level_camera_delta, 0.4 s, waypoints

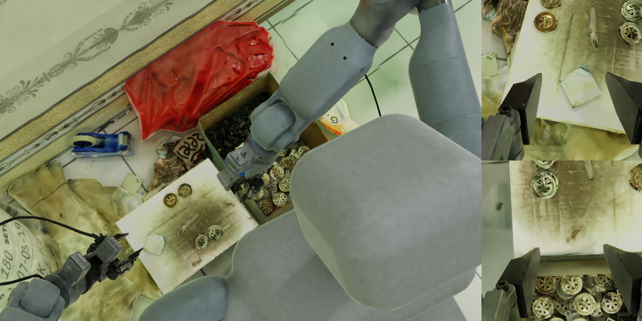R -12 1259 252, -27 93 -25, -60 5 80, 52. L -255 1251 127, 45 76 47, 73 0 -69, 49. Camera 1479, 0 97 25, 100 0 0

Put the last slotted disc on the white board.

R503500497500499500501 L500500500500500500501
